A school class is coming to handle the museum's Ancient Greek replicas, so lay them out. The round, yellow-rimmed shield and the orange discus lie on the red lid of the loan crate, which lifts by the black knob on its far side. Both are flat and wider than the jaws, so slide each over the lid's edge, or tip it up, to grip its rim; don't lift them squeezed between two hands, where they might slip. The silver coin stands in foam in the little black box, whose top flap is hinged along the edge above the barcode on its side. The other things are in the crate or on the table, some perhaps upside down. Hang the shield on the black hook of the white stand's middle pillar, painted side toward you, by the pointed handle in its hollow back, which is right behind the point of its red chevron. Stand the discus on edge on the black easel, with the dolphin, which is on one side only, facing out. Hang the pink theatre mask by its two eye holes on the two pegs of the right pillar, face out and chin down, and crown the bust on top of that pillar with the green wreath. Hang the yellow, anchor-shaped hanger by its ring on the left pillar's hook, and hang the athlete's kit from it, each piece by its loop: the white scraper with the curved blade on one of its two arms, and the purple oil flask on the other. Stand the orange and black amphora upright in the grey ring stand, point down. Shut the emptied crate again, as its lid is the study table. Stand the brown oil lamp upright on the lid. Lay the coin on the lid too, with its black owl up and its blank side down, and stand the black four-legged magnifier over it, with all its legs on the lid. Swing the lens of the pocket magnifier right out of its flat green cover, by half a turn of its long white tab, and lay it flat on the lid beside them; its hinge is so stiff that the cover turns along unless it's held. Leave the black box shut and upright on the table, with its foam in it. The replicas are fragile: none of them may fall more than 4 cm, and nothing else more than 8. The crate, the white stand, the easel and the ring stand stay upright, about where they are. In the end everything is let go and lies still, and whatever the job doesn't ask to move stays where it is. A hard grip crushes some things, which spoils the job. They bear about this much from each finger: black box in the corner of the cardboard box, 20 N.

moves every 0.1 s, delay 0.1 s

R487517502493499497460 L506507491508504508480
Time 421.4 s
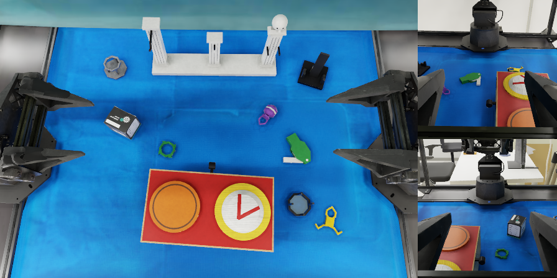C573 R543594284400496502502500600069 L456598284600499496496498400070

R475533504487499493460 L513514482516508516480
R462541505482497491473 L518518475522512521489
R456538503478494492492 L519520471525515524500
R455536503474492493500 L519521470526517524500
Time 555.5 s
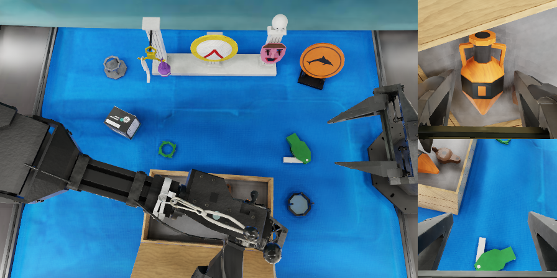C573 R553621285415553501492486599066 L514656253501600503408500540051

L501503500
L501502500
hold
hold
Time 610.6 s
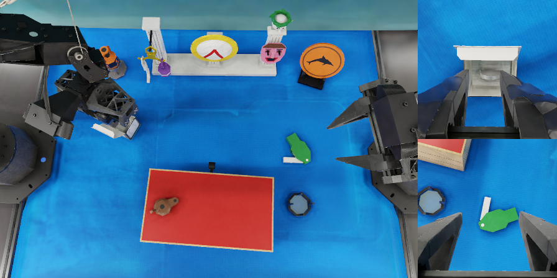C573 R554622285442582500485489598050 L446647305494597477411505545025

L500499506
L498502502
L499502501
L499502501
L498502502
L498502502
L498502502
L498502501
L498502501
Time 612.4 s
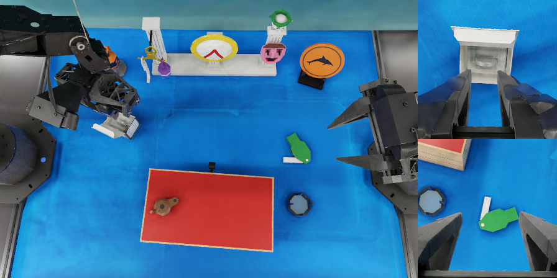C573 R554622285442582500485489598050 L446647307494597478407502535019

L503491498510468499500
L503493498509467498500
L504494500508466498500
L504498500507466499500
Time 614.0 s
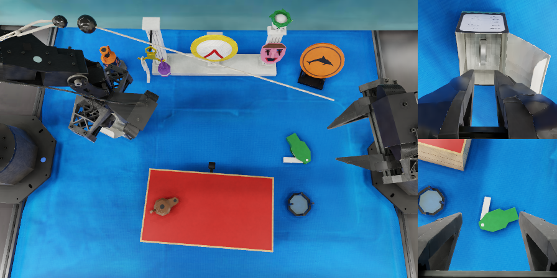C573 R554622285442582500485489598050 L447654309498600499457498410016

L506497500
L506497500
L506497500
L506498500
L505498500
L503499500
hold
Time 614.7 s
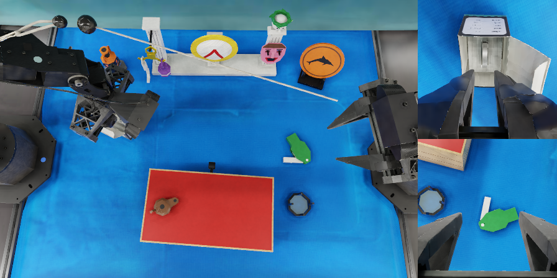C573 R554622285442582500485489598050 L448654309499600500456499410016

hold
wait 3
L498511499
L496523498500500502500
L494523498
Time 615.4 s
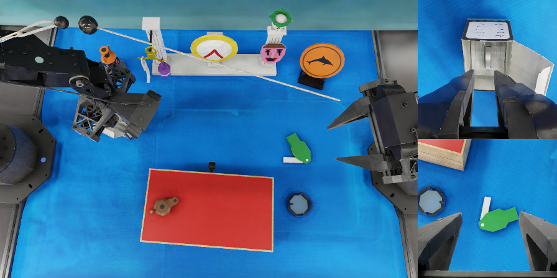C573 R554622285442582500485489598050 L449655309500600500457500410016

L492518498
L493514498
L494512498
L496507499499500501500
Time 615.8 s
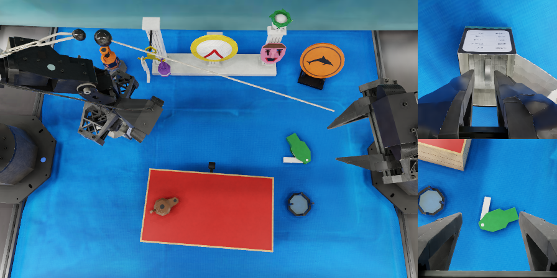C573 R554622285442582500485489598050 L449660309499600501456500410016

L498502500500500500500
L498501500
L497501500
L497501500
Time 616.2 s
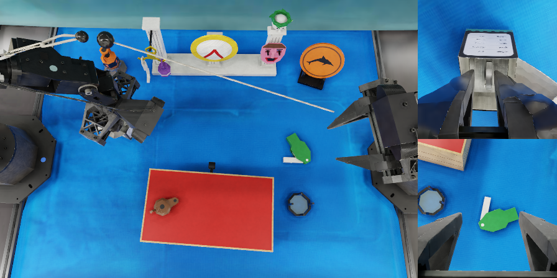C573 R554622285442582500485489598050 L449661309500600501456500410016

L497501500
L497501500
L497501500
L497501500
L497501500
L497501500
L498501499
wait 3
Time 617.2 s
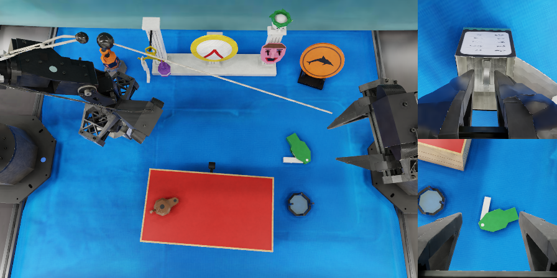C573 R554622285442582500485489598050 L449661309499600501456500410016

hold
hold
L500500500500500500484
L500500501500500500484
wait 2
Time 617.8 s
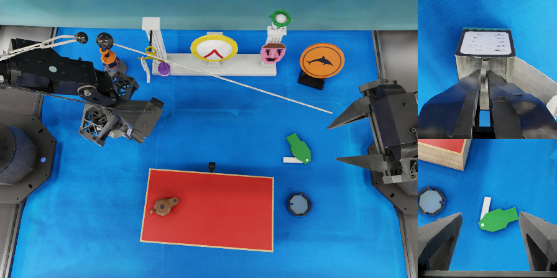C573 R554622285442582500485489598050 L449661309499600501456500410004

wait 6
L504482499501501498497
L507464499501502497497
L518456490506508493497
L528456481511514490497
L537457470515518486497
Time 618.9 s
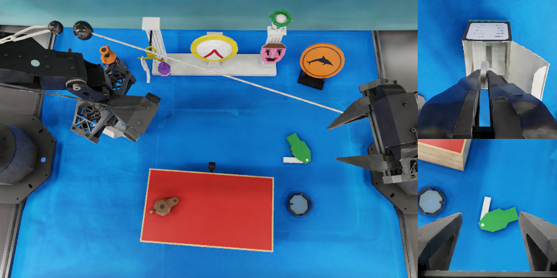C573 R554622285442582500485489598050 L451651308503600505452506412004

L542457467516518484497
L544461464515517484497
L545465463514516484497
L546470459513516485497
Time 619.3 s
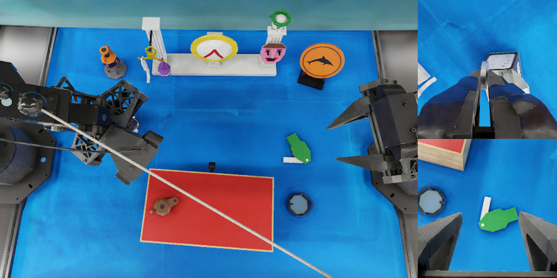C573 R554622285442582500485489598050 L463638296521596520438529427004

L547475456512515486497
L548483453511514487497
L547488451511513487497
L546495450510512488497
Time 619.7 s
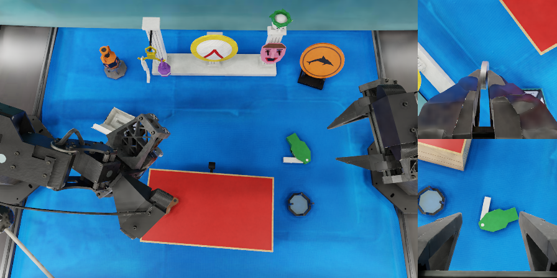C573 R554622285442582500485489598050 L478632282539587529433549444004

L546499449509511489497
L544503450508510489497
L541505452507509488497
L525516469505506492497
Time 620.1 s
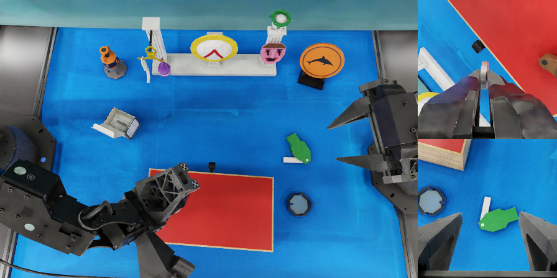C573 R554622285442582500485489598050 L492634266552579533433562459004

L511526484503504496497
L507514494501502497497
L506501498499500497497
L505496500
